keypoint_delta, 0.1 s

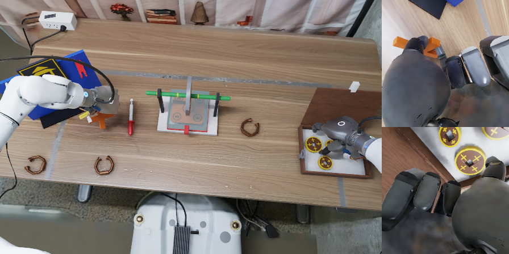R 461 978 358, 9 100 0, 9 -1 -100, 69, tips -71 -124 232, -68 -207 232, -28 -136 138, -7 -141 132, 7 -153 121. L -323 937 464, -53 76 38, 81 32 48, 15, tips -61 154 218, -62 180 219, -32 148 126, -15 158 120, 5 161 111. Camera 1036, 0 92 39, 100 0 0

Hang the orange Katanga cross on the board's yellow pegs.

R501498501498499505498500496i500500500 L472516501466462518492466536i500500500
